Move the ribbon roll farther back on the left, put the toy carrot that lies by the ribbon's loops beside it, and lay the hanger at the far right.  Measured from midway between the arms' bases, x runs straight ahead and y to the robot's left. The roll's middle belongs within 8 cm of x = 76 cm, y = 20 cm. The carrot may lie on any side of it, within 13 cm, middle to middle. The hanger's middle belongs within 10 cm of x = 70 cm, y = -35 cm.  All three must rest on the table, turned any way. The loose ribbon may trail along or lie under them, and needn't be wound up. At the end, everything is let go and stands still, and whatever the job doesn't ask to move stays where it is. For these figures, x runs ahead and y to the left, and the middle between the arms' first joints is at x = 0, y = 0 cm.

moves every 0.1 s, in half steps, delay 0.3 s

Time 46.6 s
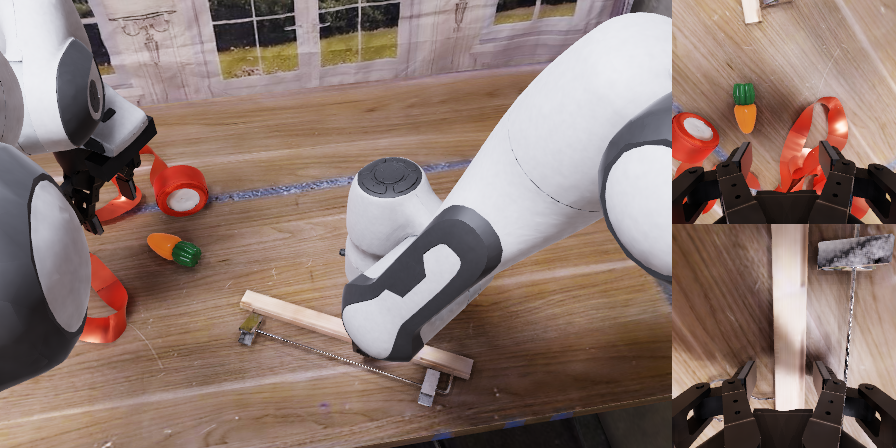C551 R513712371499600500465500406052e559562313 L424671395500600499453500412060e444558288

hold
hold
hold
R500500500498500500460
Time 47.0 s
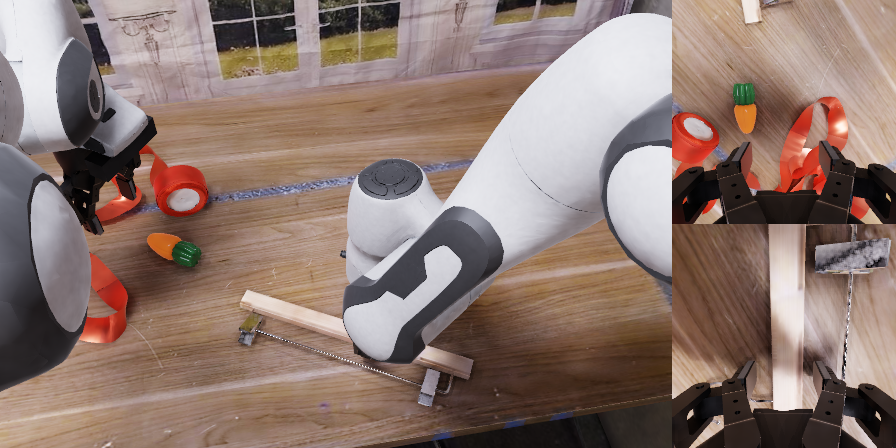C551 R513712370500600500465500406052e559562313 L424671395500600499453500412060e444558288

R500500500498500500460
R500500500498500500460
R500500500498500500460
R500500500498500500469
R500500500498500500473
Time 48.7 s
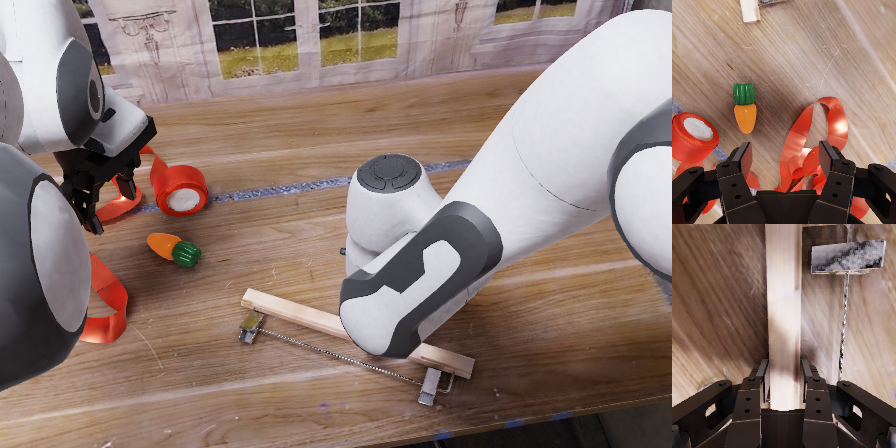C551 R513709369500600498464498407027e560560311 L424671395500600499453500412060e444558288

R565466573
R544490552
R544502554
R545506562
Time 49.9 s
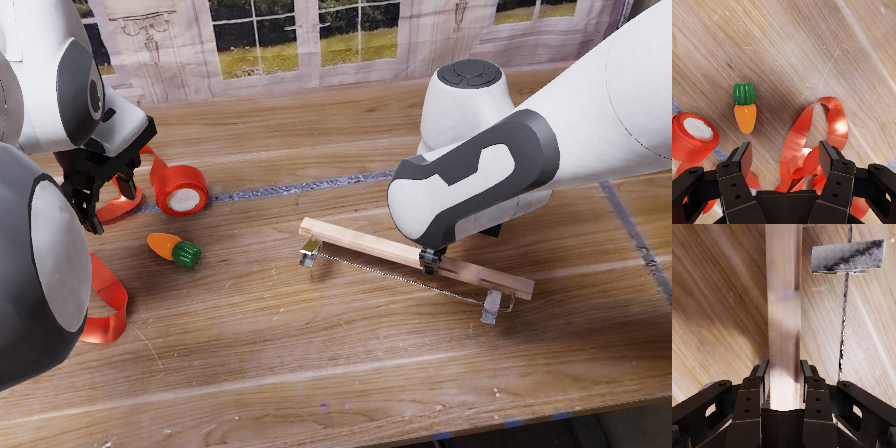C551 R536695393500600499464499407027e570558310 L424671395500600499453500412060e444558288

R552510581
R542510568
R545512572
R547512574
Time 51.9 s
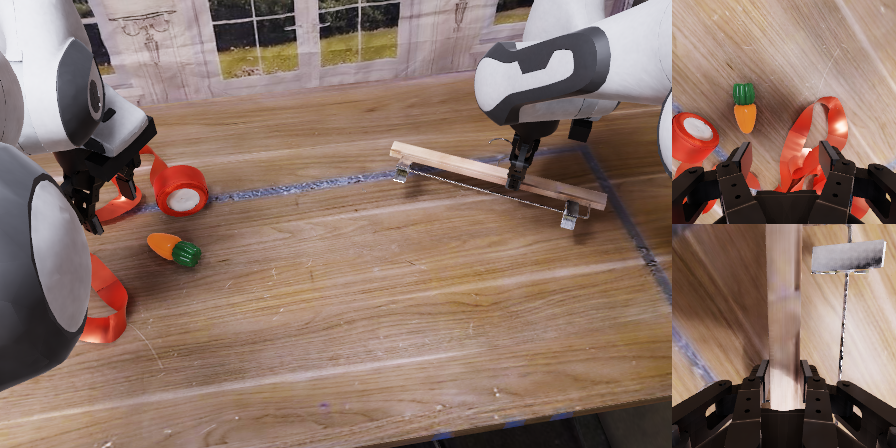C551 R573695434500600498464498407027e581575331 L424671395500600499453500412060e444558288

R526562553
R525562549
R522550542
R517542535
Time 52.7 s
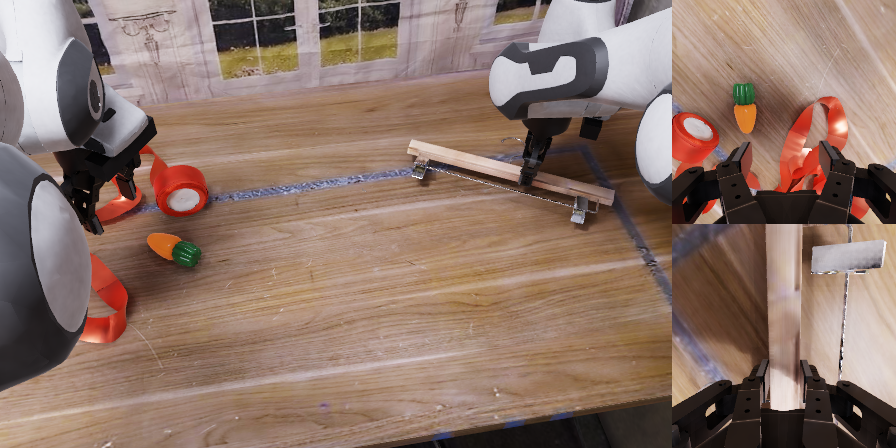C551 R581705444499600498464497407027e584588339 L424671395500600499453500412060e444558288

R507530521507498497490
R507530521507498497490
R506524523507498497490
R506520525509498497490
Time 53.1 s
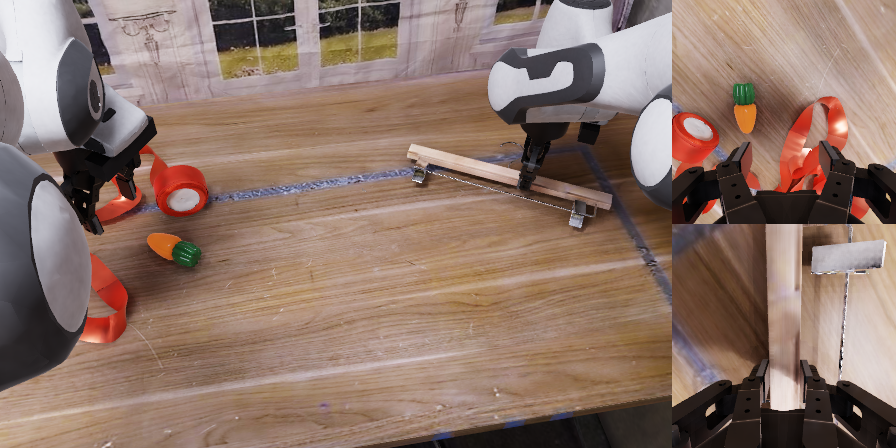C551 R581708444499600497464496407027e584590340 L424671395500600499453500412060e444558288

R508514528509498497490
R508512528509498497490
R508512528509498495490
R506512527509498497490
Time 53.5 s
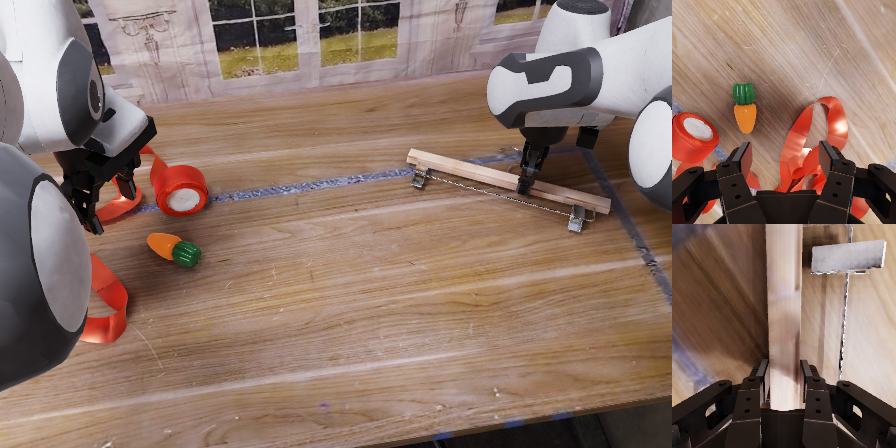C551 R581710443498600496464496407027e584590341 L424671395500600499453500412060e444558288

R504514523507498497490
R502512514
R500506510
R499500504
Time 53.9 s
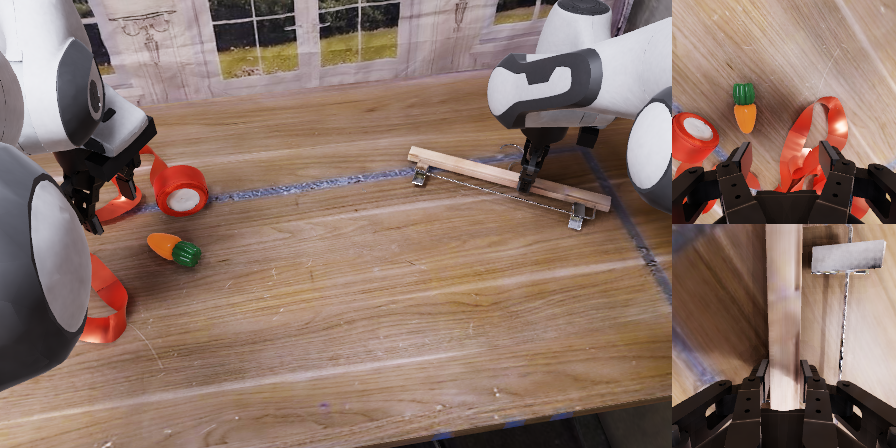C551 R582710445499600498464498407027e584591341 L424671395500600499453500412060e444558288

hold
hold
hold
hold
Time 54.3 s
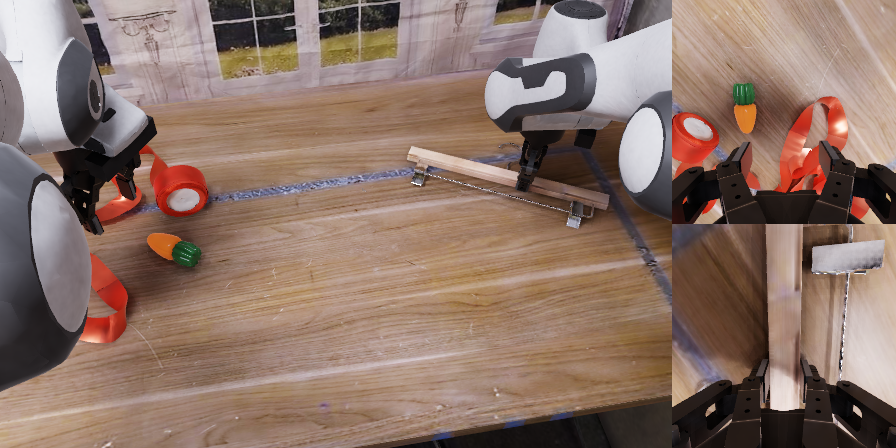C551 R582711447500600500465500406027e584593342 L424671395500600499453500412060e444558288

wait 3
R498500498500500500522
R498500498500500500522
R498500498500500500522
R498500498500500500515
R498500498500500500507
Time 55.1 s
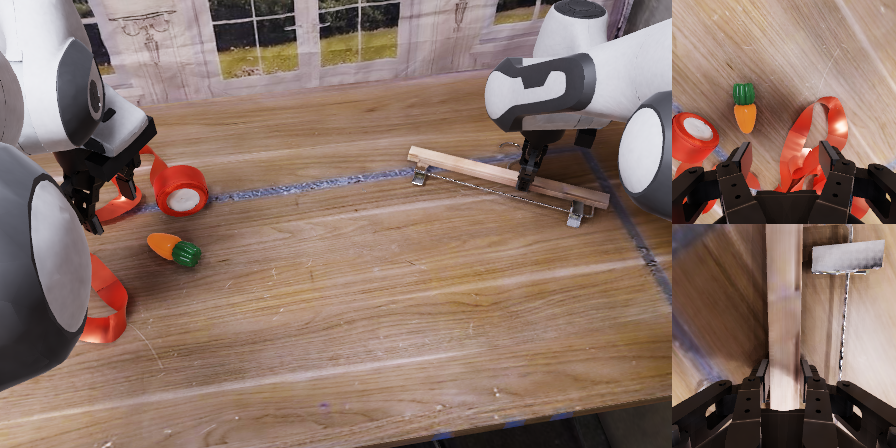C551 R582711447500600500465500406030e584593342 L424671395500600499453500412060e444558288

R498500498
R498500498
R499500496
R499500496
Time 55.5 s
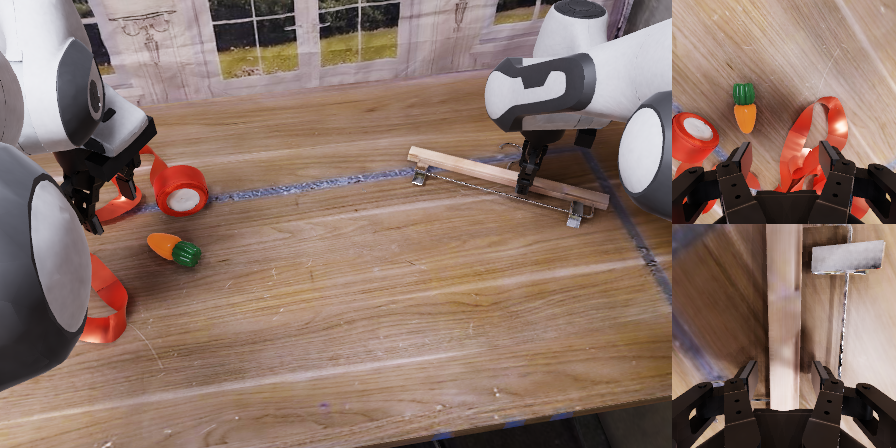C551 R582711447500600500465500406049e584592341 L424671395500600499453500412060e444558288

R501500496
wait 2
R501478496
R501458496
R499418492
R499384484
R497366459
R492362436494500501500
R492384424492500501500
R493410420491500503500
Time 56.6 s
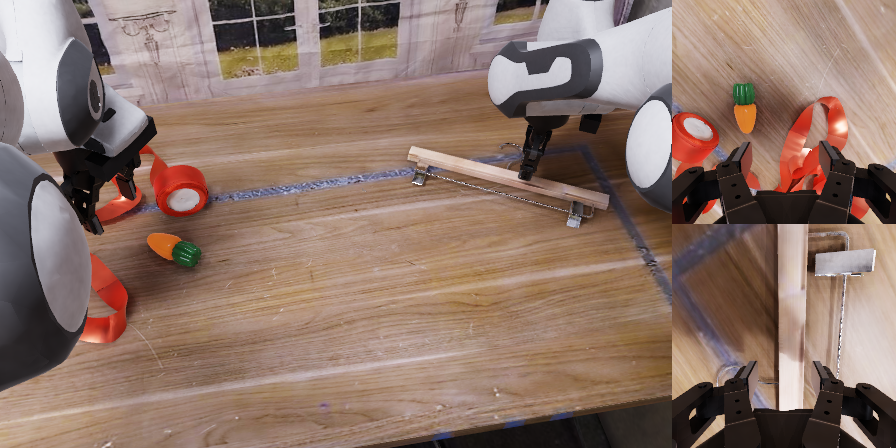C551 R582702449501600503465503406049e583588339 L424671395500600499453500412060e444558288

R494448436491500503500
R496478451491500503500
R497496467493500503500
R500502476493500503500
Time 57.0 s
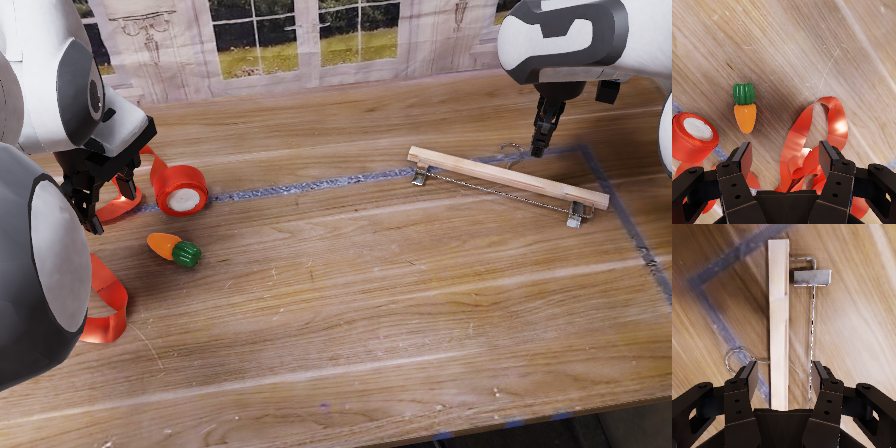C551 R582684443501600503465503406049e582576331 L424671395500600499453500412060e444558288

R499502484493500503500
R500498488
R499494492
R501494494
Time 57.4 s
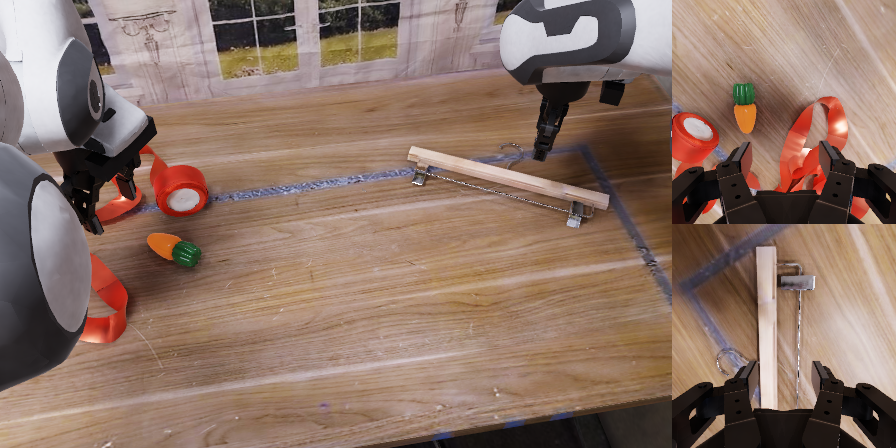C551 R581683439501600501465502406049e582572328 L424671395500600499453500412060e444558288

R501494496
hold
hold
hold
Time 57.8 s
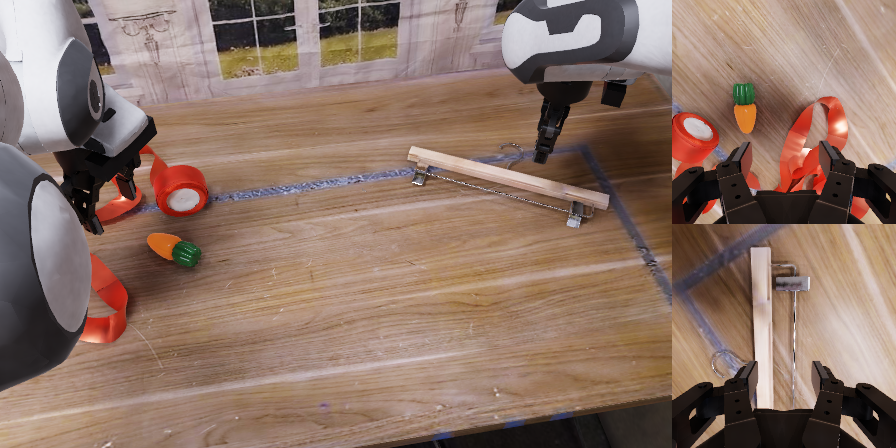C551 R581683438500600500465500406049e583572328 L424671395500600499453500412060e444558288

hold
hold
hold
hold
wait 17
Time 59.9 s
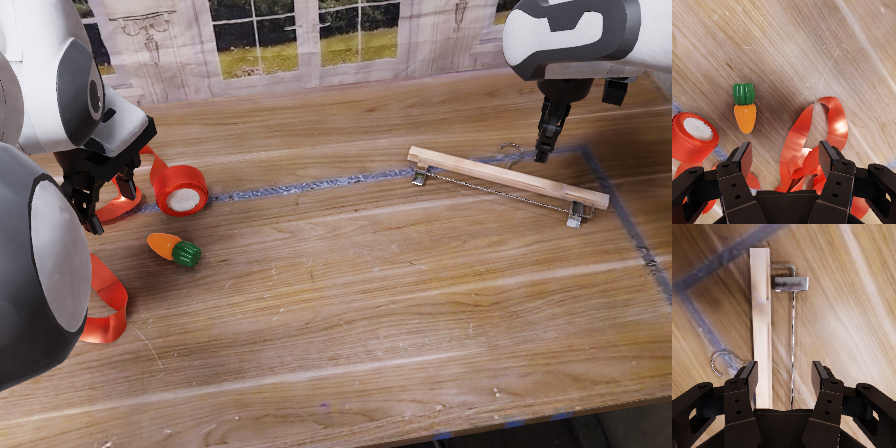C551 R581682438500600499465499406049e583572328 L424671395500600499453500412060e444558288

hold
hold
hold
hold
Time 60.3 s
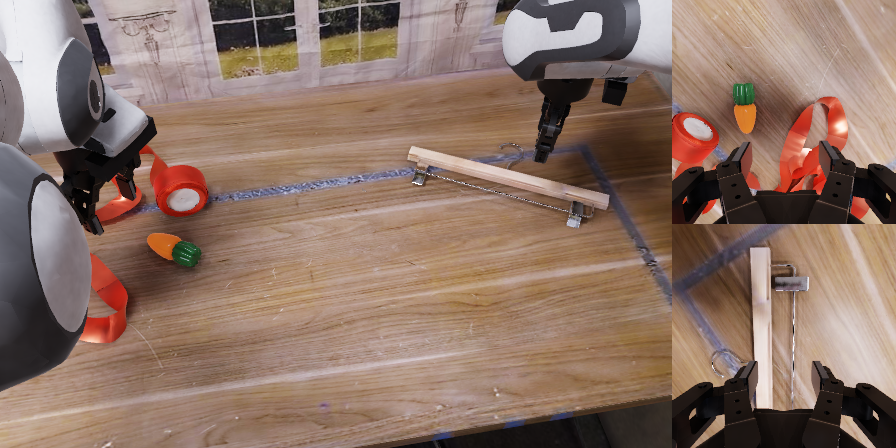C551 R581682438500600499465499406049e583572328 L424671395500600499453500412060e444558288

done
